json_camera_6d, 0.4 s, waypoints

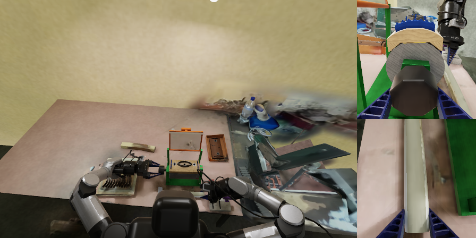R 143 471 1023, -66 47 58, 4 -75 66, 30. L -113 322 1040, 100 3 1, -2 64 -77, 54. Camera 1077, 3 -70 -71
{"right": {"position": [0.143, 0.471, 1.023], "rotation": [-0.752, -0.458, -0.474, 0.043, -0.752, 0.658], "gripper": 0.030}, "left": {"position": [-0.113, 0.322, 1.040], "rotation": [0.029, -0.766, -0.643, -0.016, 0.642, -0.766], "gripper": 0.054}}

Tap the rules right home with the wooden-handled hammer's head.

{"right": {"position": [0.142, 0.493, 1.002], "rotation": [-0.751, -0.471, -0.463, 0.061, -0.747, 0.661], "gripper": 0.044}, "left": {"position": [-0.113, 0.322, 1.040], "rotation": [0.029, -0.766, -0.642, -0.017, 0.642, -0.766], "gripper": 0.030}}
